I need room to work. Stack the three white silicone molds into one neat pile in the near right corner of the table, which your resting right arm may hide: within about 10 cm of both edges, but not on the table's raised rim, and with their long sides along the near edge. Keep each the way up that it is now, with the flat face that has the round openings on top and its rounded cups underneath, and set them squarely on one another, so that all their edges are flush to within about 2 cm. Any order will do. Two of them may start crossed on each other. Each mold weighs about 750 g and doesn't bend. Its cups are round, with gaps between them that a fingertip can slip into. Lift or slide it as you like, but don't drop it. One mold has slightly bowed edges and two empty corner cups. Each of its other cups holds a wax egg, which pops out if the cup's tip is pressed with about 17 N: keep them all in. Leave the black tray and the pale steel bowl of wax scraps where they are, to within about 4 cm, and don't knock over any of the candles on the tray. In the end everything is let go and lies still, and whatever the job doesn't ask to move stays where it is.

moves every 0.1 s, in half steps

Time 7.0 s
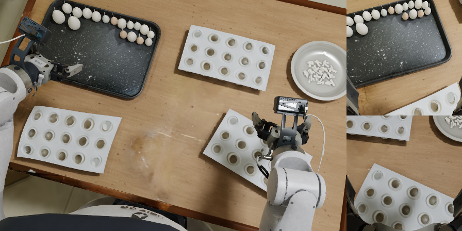C575 R568723307508560580599501489127e548717186 L430711345543558570586498449126e396703227

R498502493501498496460 L494504495499504501474
R497504486501496493460 L488508489497508503474
R492510473501492484460 L471520479496516507483
R489512465502490480460 L461528469495522509500
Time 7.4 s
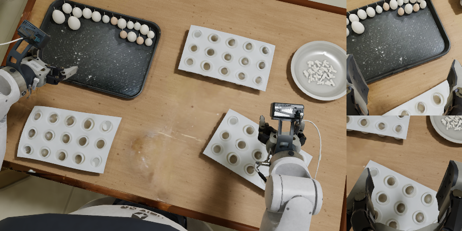C575 R568723303511558581599493492076e548716180 L427713342548560564580499441101e392702226

R483518457502488477460 L448534465493524510500
R482520451502488474462 L448534463492526512500
R479524448502486474478 L446536464492526512500
R478524447502486474491 L448536463492526512500
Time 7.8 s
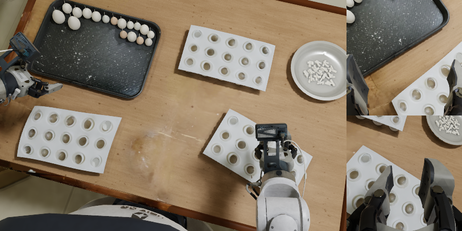C575 R566727294514553584597474500032e549710165 L418720334555566550567501425101e382696224

R479526446500486473500 L448538463491526510500e429444494
R479528446500486473500 L450540462492526509500e426438497
R479530446500486473500 L450548460491528513500
R479532446500486476500 L453548459491528513500
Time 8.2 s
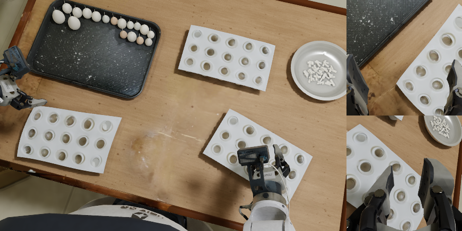C575 R563731284517547586589454508032e551701150 L409727327560572536550502414101e369684225

R479532448500486476500 L456544465493526510500
R482534448500486476500 L453552457489526512500
R479538448500488476500 L453558451488526513500
R482540448499488475500 L453556454488526513500e464402548
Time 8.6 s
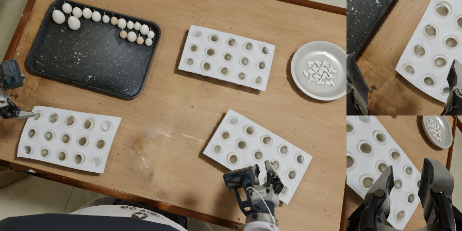C575 R560736275518542589577438514032e554692141 L402735320561576522533501406101e356663230

R479542448499488477500 L454554458489526512500e479424552
R482540448499488477500 L453554459491524513500
R481542450499488477500 L456552462492524512500
R482542451500488476500 L459548465492524509500e503482541
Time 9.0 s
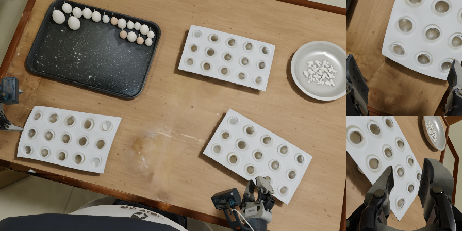C575 R557743266518537591563425518032e555685137 L393745312557582506515497401101e354654239

R484540455501488479500 L461544469492522509500
R487534461499490483500 L466538474493518507500
R490526469499492486500 L477530481496512504500
R492518482498496493500 L487518491497506503500
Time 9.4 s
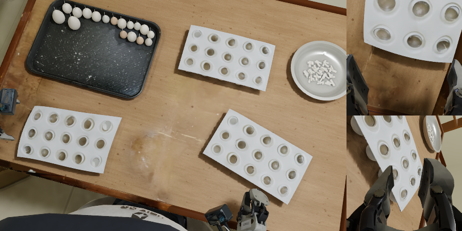C575 R555748259516534593553418521032e556682135 L387752308554584497503494400101e356654244

R495508493 L491514492499506501500
L490514491499508501500
L488516489497506503500e502494515
L491512492499504501500e504490517
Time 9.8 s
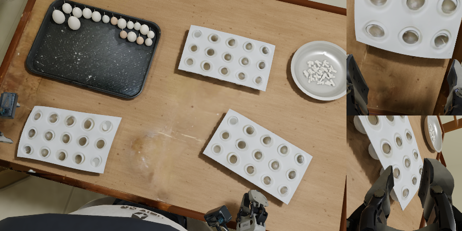C575 R555749259516534592552417522032e556682135 L386755306553585494499493400101e356655246

L488510492497506503500
L488512492497506503500
L494510495499504501500
L494510492499504501500
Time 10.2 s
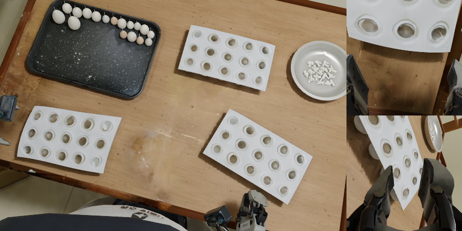C575 R555749259516535592552418522032e556682135 L384757305551586491495492400101e357655247

L496506496
L499504499e502492510
Le500490508
L496502499
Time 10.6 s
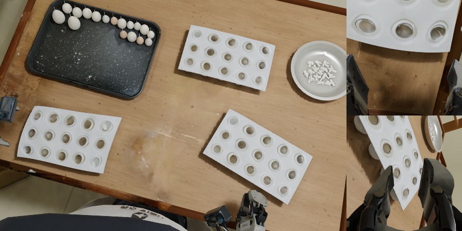C575 R555749259516535592552418522032e556682135 L384757304551585490495492400101e357654248

hold
hold
hold
hold
R501510501500498494500 L500508500500500503500
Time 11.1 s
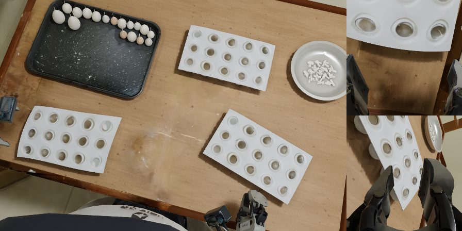C575 R555749259516534593551417522032e556682135 L383758304550586490495492400101e357655248

R503520506498496490500 L499514501502500504500
R507542510496494480500 L502526504502502507500
R512556514495490470500 L502538507502502510500
R515566516494490468500 L503548508502500513500
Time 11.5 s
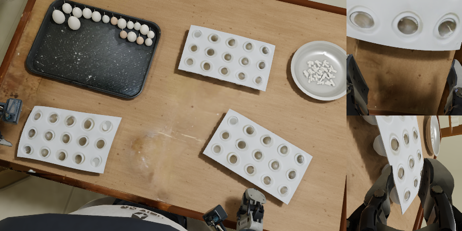C575 R556757261516534592536411527032e556687139 L383764305544589491494493400101e358658249

R513566518494490468500 L500552508503500514500e513520515
R508542512496494480500 L505530507502500507500e508506515
R511528515498496487500 L501528501500502508500
R515528522498496487500 L500536503502500513500
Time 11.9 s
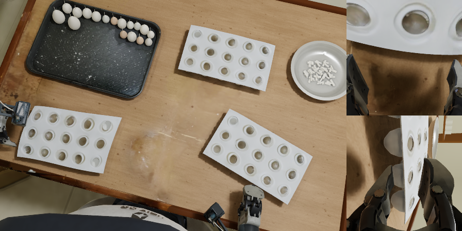C575 R558766264517534592520407531032e557693143 L382772307536593492495494400101e360661251

R512522516498498490500 L506528500502500507500
R512510519 L510520498500500503500
R514506521e519510518 L508520500502500504500
R515504522e521510519 L511518500502500504500e505500510
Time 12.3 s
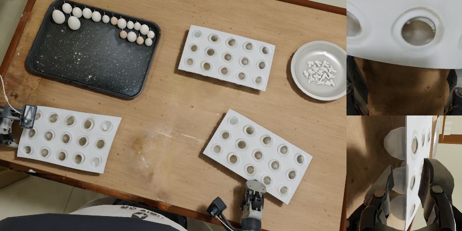C575 R561768267517534592517407532032e558696147 L383776306532594493495494400101e362664251

R508504512 L507508501e502494513
R505504510 L500502500
R507504510
R510502512
